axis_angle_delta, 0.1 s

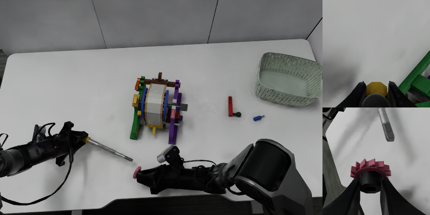R 177 75 50, 16 91 -38, 59 -40 -70, 19. L 304 266 55, 49 -51 -71, 63 -35 69, 20. Camera 14 11 861, 43 0 -90, -4 -100 -2

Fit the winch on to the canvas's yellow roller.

right position: -0.4 -0.4 -0.9; rotation: -0.85 0.50 0.17 2.3; gripper: 0.0
left position: 0.6 0.5 0.2; rotation: -0.01 -0.43 0.90 1.7; gripper: 0.0
